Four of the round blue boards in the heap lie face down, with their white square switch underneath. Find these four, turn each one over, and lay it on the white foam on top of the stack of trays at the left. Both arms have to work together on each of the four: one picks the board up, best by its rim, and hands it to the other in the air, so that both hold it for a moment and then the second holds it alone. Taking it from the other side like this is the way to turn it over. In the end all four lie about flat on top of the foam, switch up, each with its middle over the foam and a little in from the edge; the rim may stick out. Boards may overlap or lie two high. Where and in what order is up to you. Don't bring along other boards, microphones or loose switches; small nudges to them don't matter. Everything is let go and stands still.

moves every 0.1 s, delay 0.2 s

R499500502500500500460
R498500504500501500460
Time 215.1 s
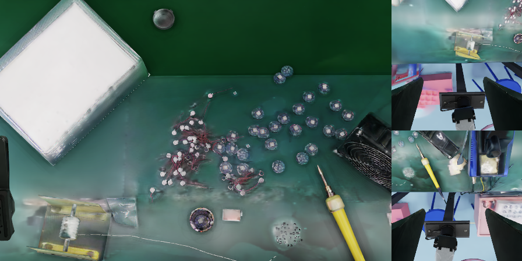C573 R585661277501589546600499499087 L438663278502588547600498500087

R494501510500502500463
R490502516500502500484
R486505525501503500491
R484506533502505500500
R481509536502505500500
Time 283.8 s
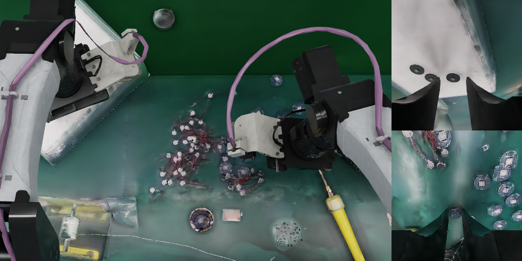C573 R540735306469595494498505600019 L444726327503599511538509408037

R467451511502510517490 L507470494508502483500
R466451511500510518490 L510473492508503482500
R467453510499510518490 L512473492508503482500
R466456510498509518490 L513472490508503482500
R467459509495509517490 L515471490508503482500
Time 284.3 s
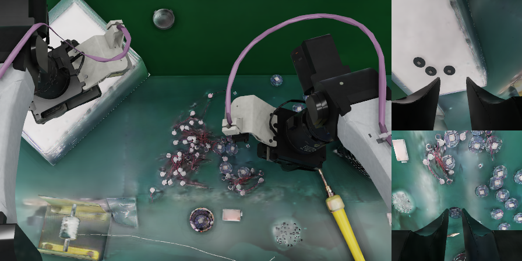C573 R532726305455589492511514598019 L447718326523596518540507409037

R467463509494509517490 L516471489509503482500
R467466509493509517490 L517471489509502482500
R468466508492508518490 L518471488509502482500
R467464509491508518490 L518471487508502482500
R467463510491508518490 L519472486508502482500
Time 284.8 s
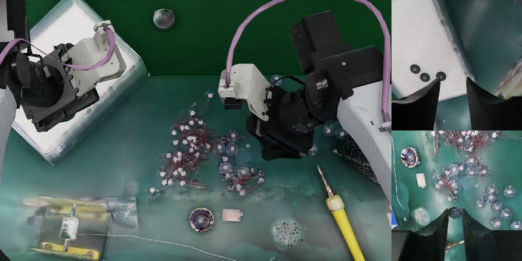C573 R524718307442581490520526595019 L453713323540589524540506409037

R468463510491508518490 L520473486508502481500
R469463509490508518490 L520473485507501481500
R469463509489508518490 L520473484507501481500
R470464509489508518490 L520473484507501481500
R470464508488508518490 L521474484506501481500
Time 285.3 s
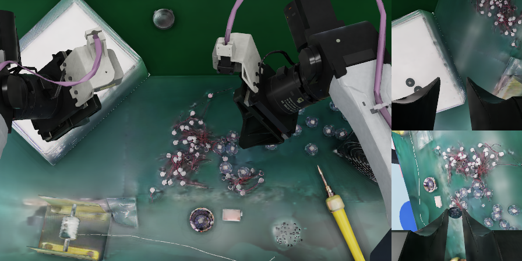C573 R515711311429569485525544586019 L460707320557577529540506408037

R471463507487508518490 L521474484506501481500
R472464506486508518490 L521476483506501481500
R473464505485508517490 L521476482505501481500
R473464504484507517490 L520477482505502481500
R474465504484507517490 L520477482504502481500
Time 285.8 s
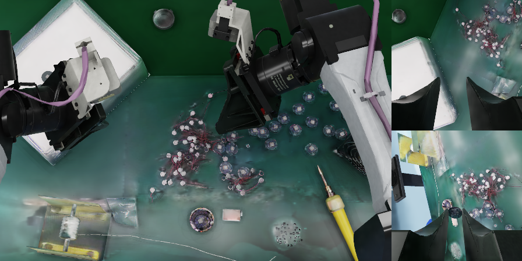C573 R507706314417554483526563573019 L468702317571561535540505409037

R474466503483507517490 L520479482504502481500
R476466501481507517490 L521479482504502481500
R479469495477507516490 L521481482503502481500
R481463492476507515490 L521482481501503481500
R483451488476507515490 L520484480500503481500
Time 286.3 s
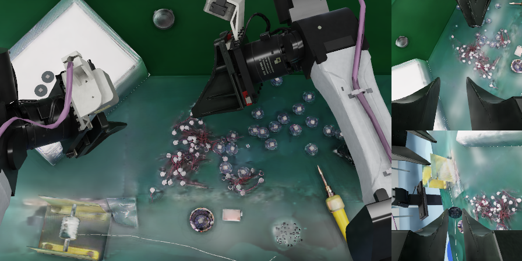C573 R498704320408536485522580556019 L475698316582542540541506409037

R484445486475507515490 L520486480500504481500
R486448483471506514490 L520488479498504481500
R488456481465506512490 L520490479497505482500
R491465482462506511490 L517493479495505482500
R493469483460506510490 L514496481494505482500
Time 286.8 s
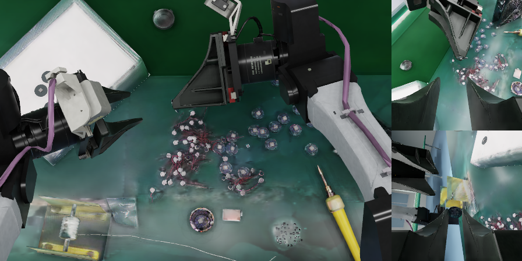C573 R491701322401515493511591540019 L481694317588519543542509410037

R495470487465505507490 L512504482490505485500
R496472492470504505490 L511514484484504488500
R496474497482503503490 L512514488486503492500
R497476499491503502490 L513509491490502496500
R497479499497502502490 L511508493493502498500
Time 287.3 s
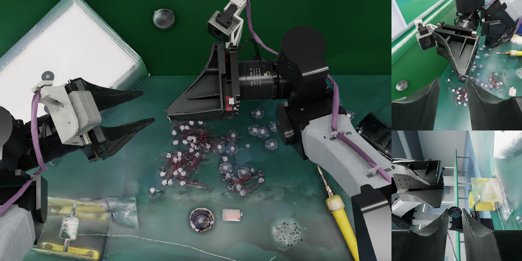C573 R490699317400503496503600503019 L485690315592500540540507408037

R497480498 L509506495496500499500
R497479498504501502490 L508505498
R497481498504501501490 L508504499
R497481498505501501490 L507504500
R499482499505500501490 L506503501
